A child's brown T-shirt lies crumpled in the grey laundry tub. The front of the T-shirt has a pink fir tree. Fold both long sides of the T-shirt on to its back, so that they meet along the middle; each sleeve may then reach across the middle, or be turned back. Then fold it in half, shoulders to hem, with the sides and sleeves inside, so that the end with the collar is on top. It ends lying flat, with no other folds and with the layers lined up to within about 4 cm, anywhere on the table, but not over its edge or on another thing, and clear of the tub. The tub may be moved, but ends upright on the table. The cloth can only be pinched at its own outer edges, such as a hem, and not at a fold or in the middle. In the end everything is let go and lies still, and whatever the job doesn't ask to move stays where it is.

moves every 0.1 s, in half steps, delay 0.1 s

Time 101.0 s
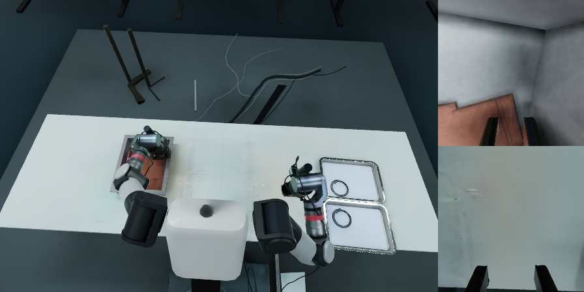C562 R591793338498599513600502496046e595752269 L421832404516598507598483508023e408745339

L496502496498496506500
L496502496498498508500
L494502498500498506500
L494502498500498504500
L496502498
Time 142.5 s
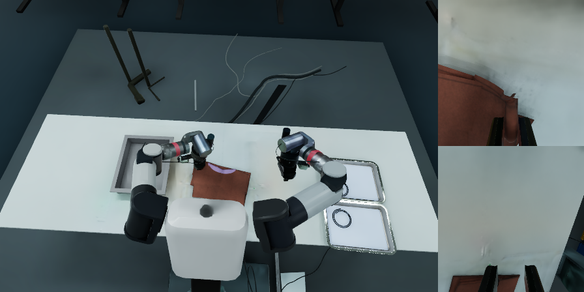C562 R588796358504594466511466407025e607709325 L472815390492600503487496599012e426728355

L500410504507502488490
L498402504509504488490
L494394504513506485490
L494390504513506483490
L494390504513506483490
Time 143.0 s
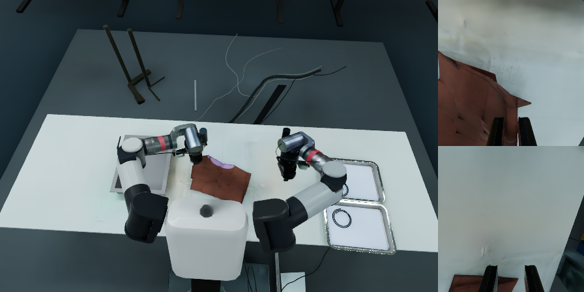C562 R588796358504594466511466407025e607709325 L472793390504599511490490599012e412717355

L494390504513506483490
L494390504513506483490
L494390504513508483490
L496390502513508481490
L496390502515506481490
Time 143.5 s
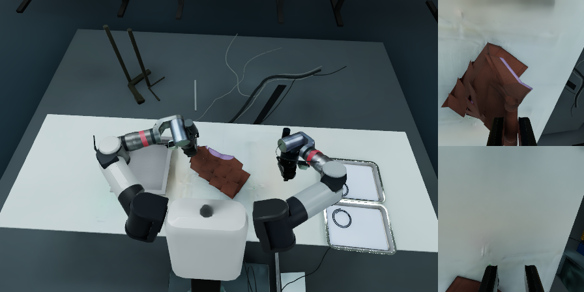C562 R588796358504594466511466407025e607709325 L470763390522595521494480598012e399704349

L496390504515506483490
L494388502516514489490
L492388502516520493490
L492388500518520495490
L492388502518518497490
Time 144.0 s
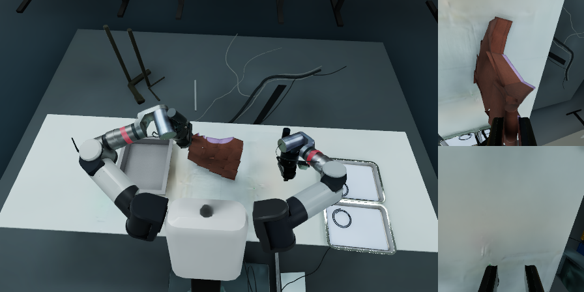C562 R588796358504594466511466407025e607709325 L469739390532590528505469595012e392694343

L492386500516520497490
L492386500516520495490
L490386500518520495490
L492388500518520495490
L492388500516518495490
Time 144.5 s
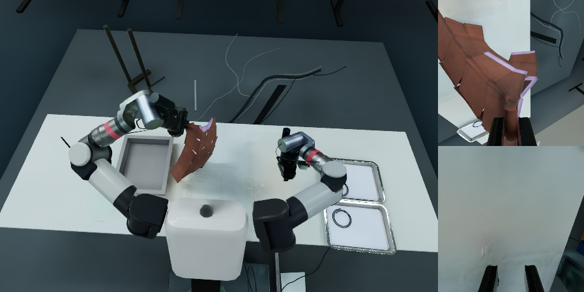C562 R588796358504594466511466407025e607709325 L466709389541585534523454586012e391686340

L492386498516520495490
L496430498524536507490
L502476498531552519490
L502500498531558525490
L502498500531558525490
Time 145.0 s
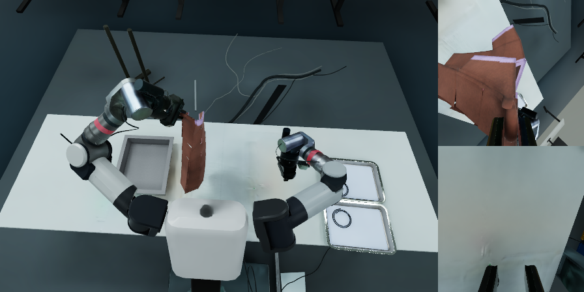C562 R588796358504594466511466407025e607709325 L466697389545582535556443560012e392683339

L500498500531556525490
L500498500531556525490
L500498500531556525490
L500498500531556525490e500494496
L500498500531556525490e498492494
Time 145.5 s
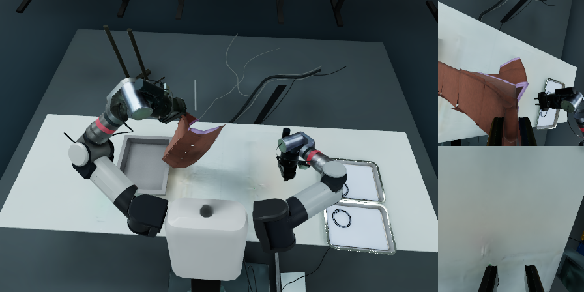C562 R588796358504594466511466407025e607709325 L466698389545582535588453498012e392684340

L500496500533556525490
L500496498531556523490
L500496498531556525490
L500498500519532513490
L502498500504508502490
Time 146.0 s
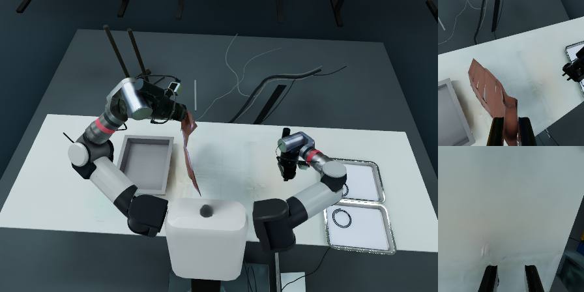C562 R588796358504594466511466407025e607709325 L466697389545582535584474453012e392684340

hold
hold
hold
hold
hold
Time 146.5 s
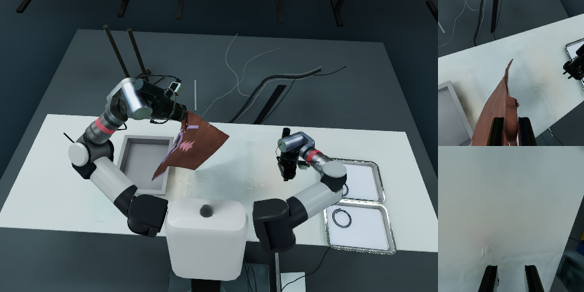C562 R588796358504594466511466407025e607709325 L466697389545582535584474453012e392684340

L492498500e498498496
L470504503498500502490e487496487
L440510509494498506490e475494473
L412514510492498506490e466492459
L390512505492498504490e458492446
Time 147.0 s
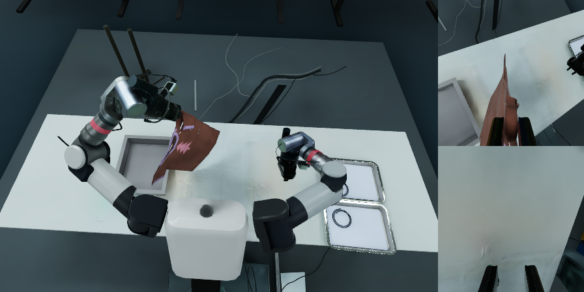C562 R588796358504594466511466407025e607709325 L456698390543584532584475452012e388683334

L374512498492496504490e455490434
L365508490492496502490e459486426
L361500482494496498490e462482420
L363494474498496496490e468480415
L370488466502496496490e476480415
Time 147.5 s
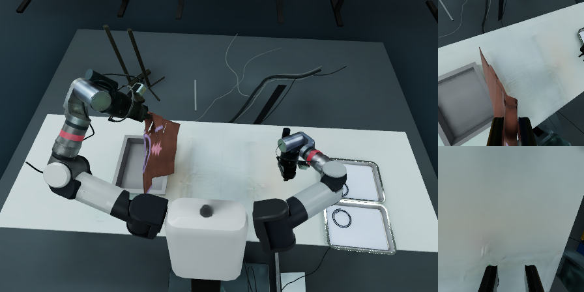C562 R588796358504594466511466407025e607709325 L423699387543585528584473453012e379679317

L384482461506494496490e482480421
L400476460508494496490e491482428
L416480462508496498490e495482440
L439484471506496500490e500486456
L463490482e501490474
